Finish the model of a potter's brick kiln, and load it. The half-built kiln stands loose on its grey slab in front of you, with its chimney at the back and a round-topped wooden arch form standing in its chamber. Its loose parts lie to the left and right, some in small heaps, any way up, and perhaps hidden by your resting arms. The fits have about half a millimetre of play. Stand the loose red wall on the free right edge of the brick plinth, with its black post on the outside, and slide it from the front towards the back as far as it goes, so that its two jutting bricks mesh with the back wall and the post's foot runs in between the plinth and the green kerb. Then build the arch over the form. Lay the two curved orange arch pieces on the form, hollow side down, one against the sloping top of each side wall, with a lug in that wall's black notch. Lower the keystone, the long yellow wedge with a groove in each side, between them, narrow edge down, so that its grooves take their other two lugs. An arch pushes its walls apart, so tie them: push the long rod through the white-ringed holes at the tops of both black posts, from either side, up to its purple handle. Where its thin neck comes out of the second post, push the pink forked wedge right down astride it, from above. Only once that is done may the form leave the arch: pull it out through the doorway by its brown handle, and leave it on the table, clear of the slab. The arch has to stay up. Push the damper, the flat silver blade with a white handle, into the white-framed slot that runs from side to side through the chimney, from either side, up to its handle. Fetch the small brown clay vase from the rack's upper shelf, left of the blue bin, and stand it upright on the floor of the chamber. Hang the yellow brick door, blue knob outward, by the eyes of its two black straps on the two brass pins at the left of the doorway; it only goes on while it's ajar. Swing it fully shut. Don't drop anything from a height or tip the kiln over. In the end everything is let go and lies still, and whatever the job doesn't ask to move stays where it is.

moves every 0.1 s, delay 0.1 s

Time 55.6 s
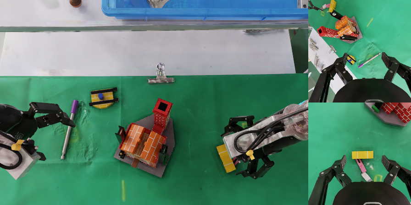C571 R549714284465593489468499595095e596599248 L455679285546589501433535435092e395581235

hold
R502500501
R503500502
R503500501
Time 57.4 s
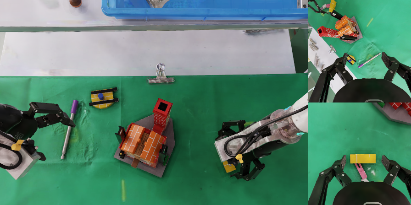C571 R547723284467594489467500595095e592604249 L455679285546589501433535435092e395581235

R496508497
R496508497
R497506498
R498504498
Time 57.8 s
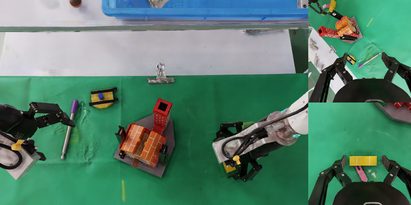C571 R547726283467594489467500594095e591605249 L455679285546589501433535435092e395581235

R498502498
R498501498
R498500498
R499500499
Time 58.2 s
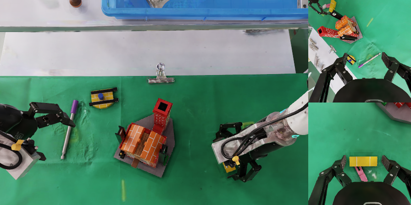C571 R546726283467594489467500594095e591606249 L455679285546589501433535435092e395581235

R499501499
hold
R499500499499500500463
R499499500499500500463
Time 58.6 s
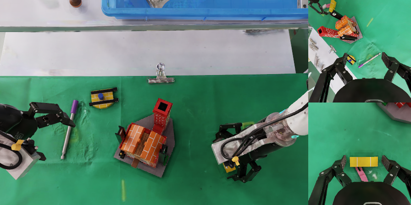C571 R547726283467594488467500594091e591606249 L455679285546589501433535435092e395581235

R498499500500500500472
R498499500500500501488
R502500502500501500488
R502500500500501500488
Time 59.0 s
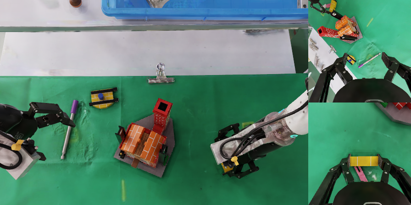C571 R546726283467594488468500595071e590606250 L455679285546589501433535435092e395581235

hold
R502500501
hold
hold
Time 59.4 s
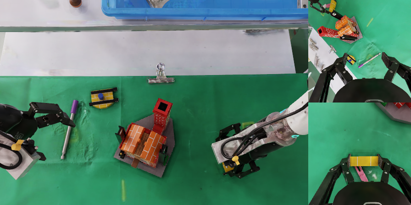C571 R546726283467594489468500595071e591606249 L455679285546589501433535435092e395581234

hold
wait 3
R500494500 L483498498506501497500
R500488500 L466495496512502494500
R494475502500502499490 L454495494514500492500
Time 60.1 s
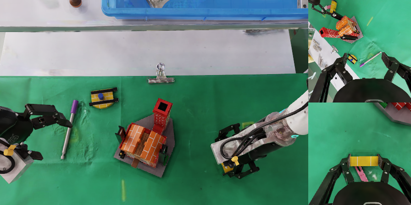C571 R546725282466593488467500594071e591605250 L451678284548587505432541439092e392582230

R488466504499503498490 L457494494514500492500
R473458509500505498490 L474497496508499495500
R461455510499508497490 L491499499502498498500
R453453510500507498490 L502498501
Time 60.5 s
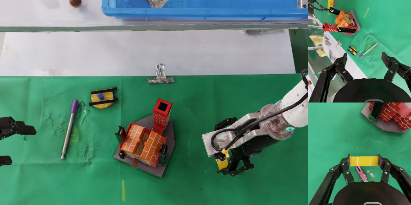C571 R538712283468594488476504597071e591596251 L438677282555582517436555447092e381587214

R453453510501507498490
R453453508503509499490
R453453509504510500490e486471504
R451457511504513501490e484474503
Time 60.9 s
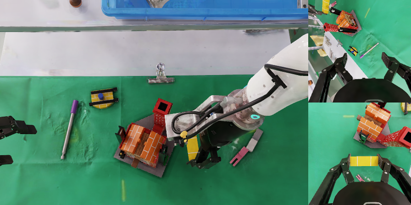C571 R519694286469595493491505599071e583583255 L438676282556581518436555447092e381587214

R449461511504515501490
R449485510504522501490
R451509511503528501490
R467527505502521501490 Le501494502
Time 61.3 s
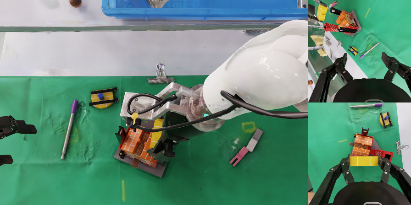C571 R498685290468595508529502596071e576575256 L438676282556581518436555447092e381586213

R478531503502512502490 Le501494502
R492526501501505501490e497522504
R497518499e501521503
R499509499
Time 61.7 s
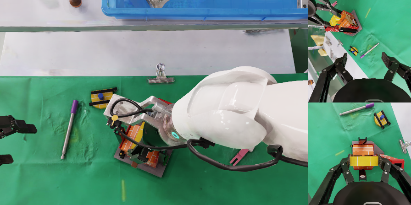C571 R493694291468594513539501592071e571578258 L438676283556581518436556447092e381586213

R501504500
hold
hold
hold
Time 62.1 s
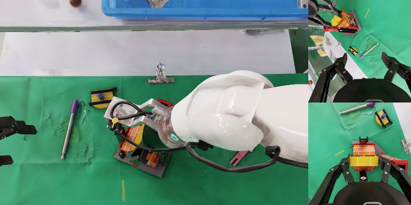C571 R493696291468594513539501592071e571580258 L438676282556581518436555447092e381585213

hold
R501502501500500499490
R501504501500500497490
R500504500
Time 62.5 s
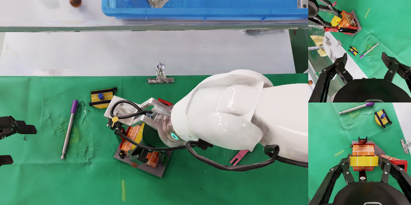C571 R493697291470594513539500592071e571580258 L438676282556581518436555447092e381585214

R500502499
R501502500
R501503501e501509501
R501503500e502511501
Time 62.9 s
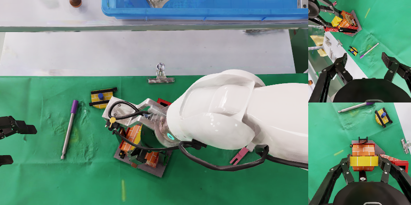C571 R493697291470595513538500592071e569581258 L438676282556581518436555447092e381585214

R501504499
R502506499
R500506500
R500507500
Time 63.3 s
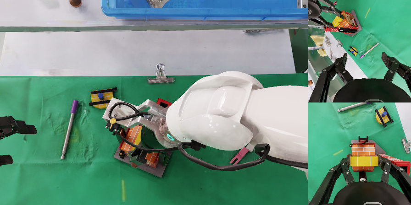C571 R493699291471595513539500592071e570584258 L438676282556581518436555447092e381585214

R501507500
R500507500
R500507500e501512500
R500505500e501510500
